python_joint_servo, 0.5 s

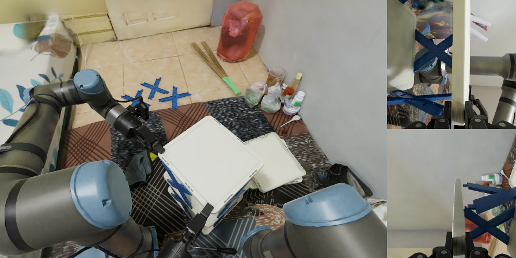R joints 29 -91 -110 -161 55 -90, 177 -31 360, 89 -46 0, 0 0 -100, 15. L joints -63 -95 -97 -155 56 82, 333 147 361, -45 -88 -17, -7 -15 99, 18. Camera 28 -15 943, 57 10 -81, 17 -99 0
right.servo_j([0.501, -1.580, -1.921, -2.802, 0.959, -1.564])
right.gripper.move(0.015)
left.servo_j([-1.107, -1.664, -1.695, -2.703, 0.976, 1.434])
left.gripper.move(0.018)

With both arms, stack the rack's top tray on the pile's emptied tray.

right.servo_j([0.487, -1.406, -1.850, -3.048, 0.946, -1.555])
right.gripper.move(0.000)
left.servo_j([-1.222, -1.691, -1.432, -2.906, 0.865, 1.394])
left.gripper.move(0.000)
